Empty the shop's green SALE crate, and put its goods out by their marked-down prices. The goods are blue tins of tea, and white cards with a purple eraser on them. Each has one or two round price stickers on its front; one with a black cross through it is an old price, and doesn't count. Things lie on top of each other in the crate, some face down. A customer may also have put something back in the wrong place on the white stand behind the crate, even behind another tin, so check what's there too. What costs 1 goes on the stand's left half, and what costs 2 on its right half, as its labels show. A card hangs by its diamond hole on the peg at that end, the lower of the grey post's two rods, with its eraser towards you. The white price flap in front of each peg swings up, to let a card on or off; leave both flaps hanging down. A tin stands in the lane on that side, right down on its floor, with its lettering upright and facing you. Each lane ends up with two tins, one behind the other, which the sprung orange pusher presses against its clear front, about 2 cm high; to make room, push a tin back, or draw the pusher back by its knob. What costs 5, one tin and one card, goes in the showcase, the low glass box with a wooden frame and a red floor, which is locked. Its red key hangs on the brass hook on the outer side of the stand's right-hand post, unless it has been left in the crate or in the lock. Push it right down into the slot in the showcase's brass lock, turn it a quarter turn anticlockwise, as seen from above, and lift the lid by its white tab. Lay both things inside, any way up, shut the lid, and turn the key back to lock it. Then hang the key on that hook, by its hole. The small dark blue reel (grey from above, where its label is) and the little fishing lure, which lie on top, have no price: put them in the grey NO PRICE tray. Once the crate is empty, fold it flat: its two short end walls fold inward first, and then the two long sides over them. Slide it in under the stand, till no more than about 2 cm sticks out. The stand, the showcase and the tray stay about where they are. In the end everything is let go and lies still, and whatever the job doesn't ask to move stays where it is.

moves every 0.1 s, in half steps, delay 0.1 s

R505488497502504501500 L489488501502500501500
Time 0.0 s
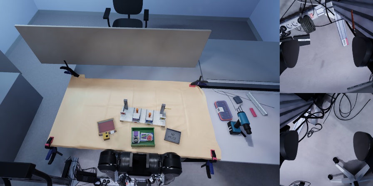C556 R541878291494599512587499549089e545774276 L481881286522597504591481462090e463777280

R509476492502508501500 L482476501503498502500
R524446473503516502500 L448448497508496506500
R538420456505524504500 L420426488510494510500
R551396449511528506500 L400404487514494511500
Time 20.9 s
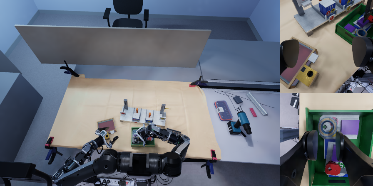C556 R500792345450587500501500600028e573752324 L456772349567534566570500429090e401730270

R491518495499498502518
R484532495499498502510
R484544495
R485542493
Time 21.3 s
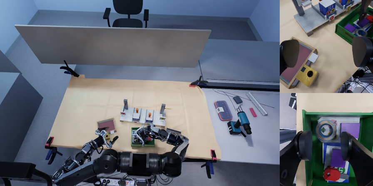C556 R498796345449586501501499600045e572754323 L456772349567534566570500429090e401730270

R487536497
R490526500e484518488
R494516501e489514488
R497506498
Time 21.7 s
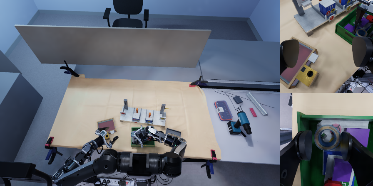C556 R496802345450586500499500600045e569757321 L456772349567534566570500429090e401730270

hold
hold
hold
R500500500502502501484
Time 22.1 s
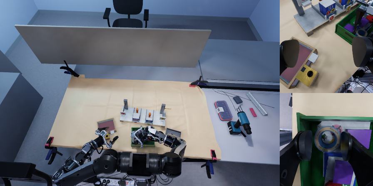C556 R496803345449586499500500600045e568757321 L456772349567534566570500429090e401730270

R500500500500502500484
R500500500500502500490
R500500503500500500492
R500500500500500500492
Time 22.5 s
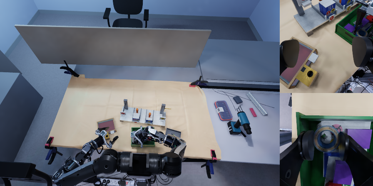C556 R496803345450586500500500600038e568758321 L456772349567534566570500429090e401730270

R502500501501500498492
R502486501
R499472502
R508448503502504501490
R518430512502508501490
R551448520503520500490
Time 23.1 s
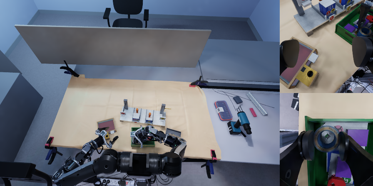C556 R496796343449586499502502600038e570756321 L456772349567534566570500429090e401730270

R578472527504532498490
R614490527501546496490
R632496526500554497490
R640506527497556498490
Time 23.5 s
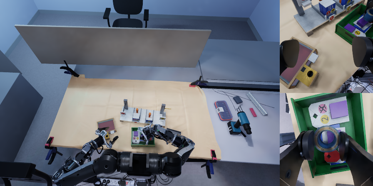C556 R512790349450586514526500596038e581751316 L456772349567534566570500429090e401730270

R639512524497554498490
R632518521498552496490
R629524518498552496490
R630532519497552498490
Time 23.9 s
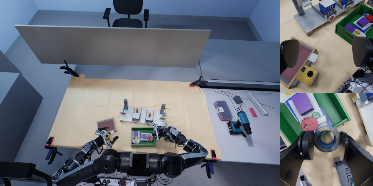C556 R536791354458585531559500580038e595744303 L456772349567534566570500429090e401730270

R635538520495554496490
R620536516495548496490
R598532512497538498490
R562544506498524499490
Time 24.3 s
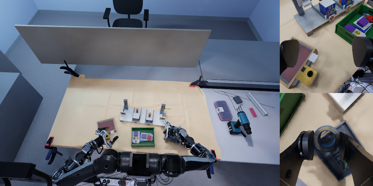C556 R559797359471586542583501556038e600740294 L456772349567534566570500429090e401730270

R537558502498514499490
R512554497497506500490
R498544496
R492524497
